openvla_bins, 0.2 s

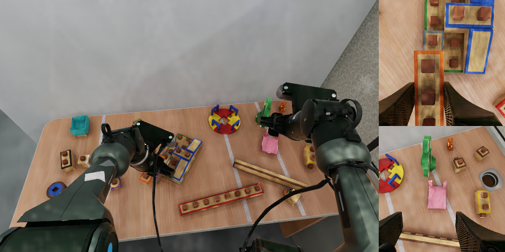R 252 9 566, 13 9 99, 97 19 -15, 59. L -107 117 634, 11 39 91, 90 35 -26, 31. Camera 657, 0 -60 -80

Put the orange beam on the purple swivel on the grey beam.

128 128 128 128 128 128 151 128 129 128 128 128 128 0
